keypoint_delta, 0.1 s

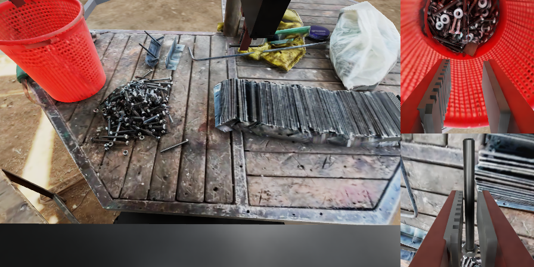R 103 252 417, -6 98 17, 8 18 -98, 8. L -373 168 436, 1 98 19, -76 -12 64, 20. Base. Head 0 57. Camera 417, 0 84 55, 100 -1 0

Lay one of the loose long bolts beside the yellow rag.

R508524516504503490502499507 L500500500497499503503500497 B500500500 E500499
